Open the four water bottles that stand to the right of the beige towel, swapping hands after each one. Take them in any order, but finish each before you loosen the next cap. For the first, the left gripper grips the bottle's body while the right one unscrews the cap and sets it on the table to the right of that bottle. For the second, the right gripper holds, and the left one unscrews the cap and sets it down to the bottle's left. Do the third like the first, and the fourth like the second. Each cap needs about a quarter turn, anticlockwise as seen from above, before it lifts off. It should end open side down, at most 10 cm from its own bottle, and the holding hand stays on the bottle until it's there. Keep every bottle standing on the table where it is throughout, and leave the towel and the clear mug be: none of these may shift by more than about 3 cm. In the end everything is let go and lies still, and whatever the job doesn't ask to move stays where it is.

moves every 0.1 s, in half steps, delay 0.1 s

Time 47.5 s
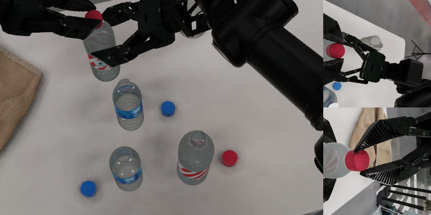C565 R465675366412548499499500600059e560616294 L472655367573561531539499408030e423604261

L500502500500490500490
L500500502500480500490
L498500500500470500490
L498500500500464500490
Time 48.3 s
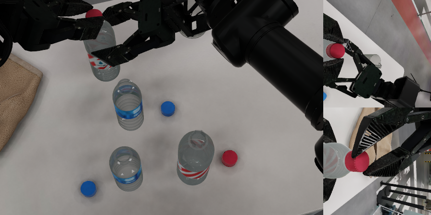C565 R465675366412548500499500600059e560616294 L472655368555562556572499430030e416612252

L496500499500462498490
L498502500500462498490
L498502500500462500490
L496500499500460498490
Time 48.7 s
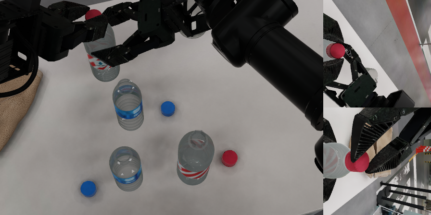C565 R465675366412548499499500600059e560616294 L471655368537562569588499453030e420621249

L496500499500460498490e566552494
L496500499500460498490
L498500500501460496490
L496500499501460496490
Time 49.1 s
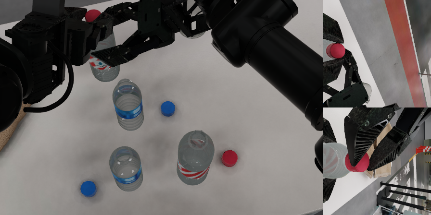C565 R465675366412548499499500600059e560616294 L470655369515561578598500481030e433630248

L496498499500460498490e557520501
L496496499500460498490e548510504
L496496501500462498490
L498494502500462498490
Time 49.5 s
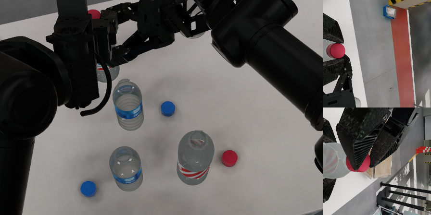C565 R465675366412548499499500600059e560616294 L469654368492561579599500510030e446635249

L496488501500460498490
L498482502500462500490
R504500503 L500470502500474500490
R504500503 L499462504500484502490
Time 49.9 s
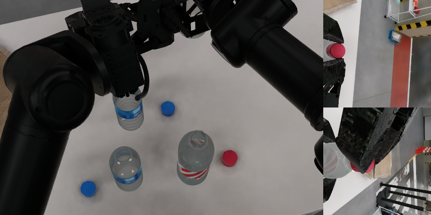C565 R464675365412548499498500600059e560616294 L468652368471562573593498538030e449633252

R503500505 L499472504502492502490
R503500505 L499486504
R501500504
L498496502
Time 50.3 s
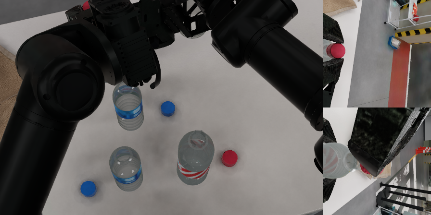C565 R465675366412548499498500600059e560616294 L469648368467562572591499542030e449630254

L498496502
hold
hold
hold
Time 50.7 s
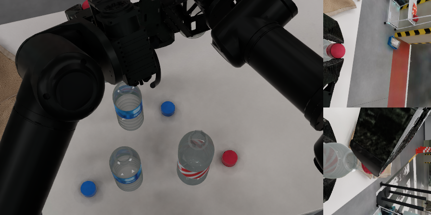C565 R465675366412548499499500600059e560616294 L469648369467561572591499542030e449630254

L487494494500502500490
L476490488500504500490
L460490484500506500490
L457496479500508500490e428496481
L453508478500510500490e419496475
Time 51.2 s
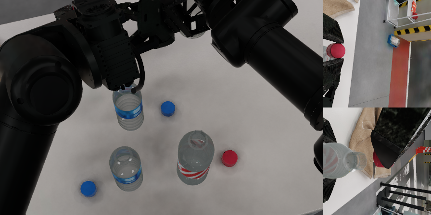C565 R465675366412548499499500600059e560616294 L464646366470562573592499539030e443630252

L451514480502512502490
L463528478502512502490
L465542478500510502490
L471552481498512500490
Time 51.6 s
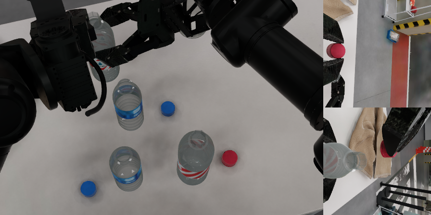C565 R465675366412548499499500600059e560616294 L456650362476561576595499531030e430631246

L475556482498514500490
L478558482500514502490
L482558485500512502490
L486560486498512500490
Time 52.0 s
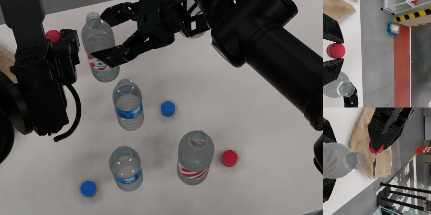C565 R465675366412548499499500600059e560616294 L451660360484561578598499521030e422632239

L488560486498512500490
L486562488498512502490
L490566488498512502490
L491566491498512502490
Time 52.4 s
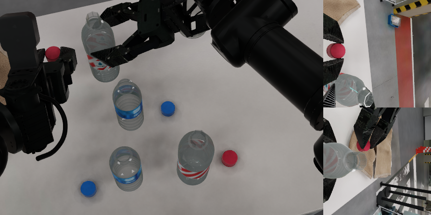C565 R465675366412548499499500600059e560616294 L449671358491561579599498512030e418633233

L495568491498512500490
L499566494498512500490
L501566496498510502490
L506564499498510502490
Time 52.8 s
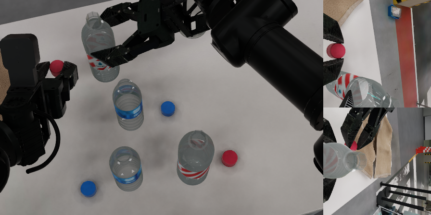C565 R465675366412548499499500600059e560616294 L449683358499561580600498503030e416633230

L508562499498508500490
L509540497
L509534497498504500490
L510532502498506500490
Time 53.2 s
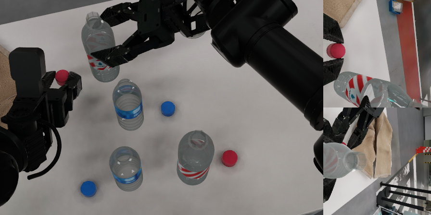C565 R465675366412548499499500600059e560616294 L449693358502561579600499498030e417634230

L508534499
L508520503500504500490
L508516503
L504516503
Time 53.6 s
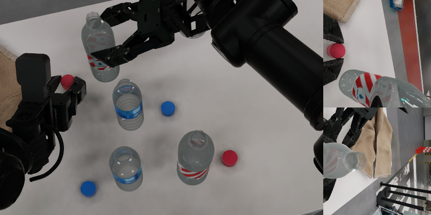C565 R465675366412548499499500600059e560616294 L451698359505562579600499495030e419635231

L506514503500502500490
L508514501
L506512501
L506510501500502500521
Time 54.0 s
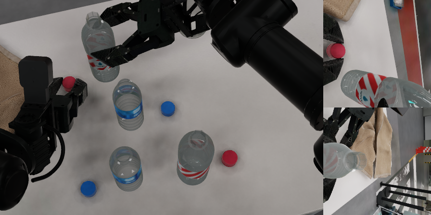C565 R465675366412548499499500600059e560616294 L451701359505562579600499494030e420635231

L504508501500502500521
L502504500500502500517
L504500501500500500507
hold
